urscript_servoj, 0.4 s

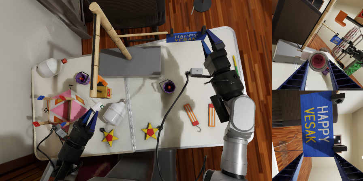R joints -12 -35 -7 -78 60 -28 -85, 559 -346 270, 92 38 -10, 11 -2 99, 74. L joints 41 21 -19 -125 -30 -21 21, 277 108 251, 90 -44 0, -36 -73 58, 46. Camera 284 -201 903, 11 19 -98, 0 -98 -19
servoj([-0.2170, -0.6056, -0.1266, -1.3700, 1.0444, -0.4832, -1.4883]) # right
rq_move(74) # right
servoj([0.7176, 0.3693, -0.3362, -2.1812, -0.5296, -0.3641, 0.3713]) # left
rq_move(142) # left

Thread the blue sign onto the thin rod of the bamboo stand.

servoj([-0.2065, -0.5993, -0.1074, -1.4023, 1.0573, -0.4450, -1.4731]) # right
rq_move(173) # right
servoj([0.7199, 0.3693, -0.3362, -2.1795, -0.5270, -0.3671, 0.3728]) # left
rq_move(252) # left
